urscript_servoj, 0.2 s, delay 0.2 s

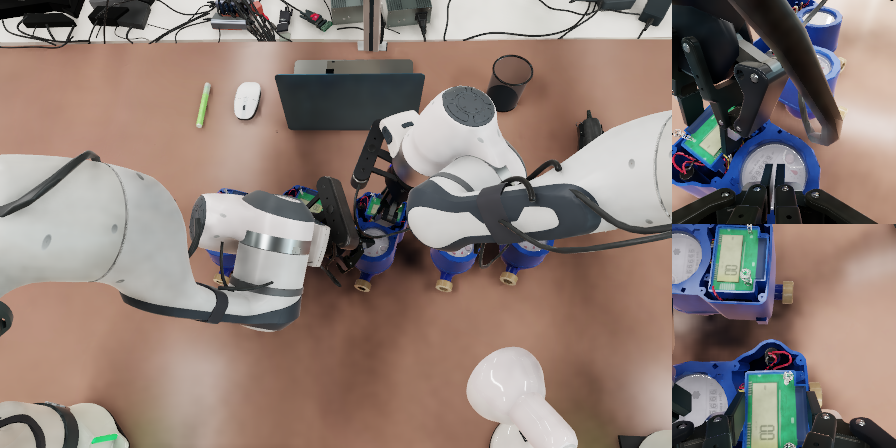R joints 32 26 15 -115 3 155 -31, 446 -20 115, 8 29 -95, 96 -28 0, 52. L joints -52 20 -4 -124 -127 167 141, 368 9 119, 22 -69 -69, -95 -30 0, 4. Camera 10 8 957, 42 7 -90, 5 -100 -5
servoj([0.5540, 0.4617, 0.2655, -2.0032, 0.0488, 2.7082, -0.5491]) # right
rq_move(101) # right
servoj([-0.9143, 0.3519, -0.0707, -2.1643, -2.2235, 2.9158, 2.4647]) # left
rq_move(242) # left

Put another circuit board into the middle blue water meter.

servoj([0.5554, 0.4535, 0.2652, -2.0134, 0.0520, 2.7055, -0.5404]) # right
rq_move(60) # right
servoj([-0.9146, 0.3710, -0.0726, -2.1672, -2.2156, 2.9224, 2.4594]) # left
rq_move(244) # left
